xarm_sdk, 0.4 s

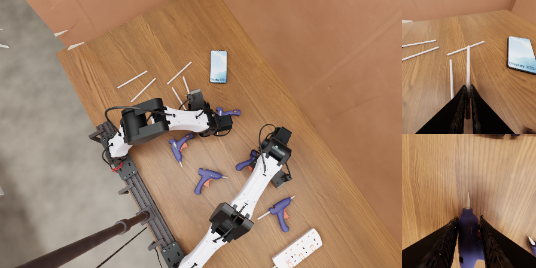R 469 -92 52, 4 -20 -98, -99 -12 -2, 31. L 368 287 51, 17 82 -55, 98 -22 -2, 6. Camera 218 -18 999, 11 17 -98, 85 -52 1
right.set_servo_cartesian([468.9, -92.0, 52.0, -178.9, -12.0, -83.2])
right.set_gripper_position(292)
left.set_servo_cartesian([368.4, 286.7, 50.5, -177.8, -56.6, 75.4])
left.set_gripper_position(55)

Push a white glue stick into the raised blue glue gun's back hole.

right.set_servo_cartesian([467.5, -92.5, 51.6, -178.9, -12.0, -83.2])
right.set_gripper_position(0)
left.set_servo_cartesian([368.7, 287.4, 51.9, -178.0, -57.0, 75.6])
left.set_gripper_position(0)
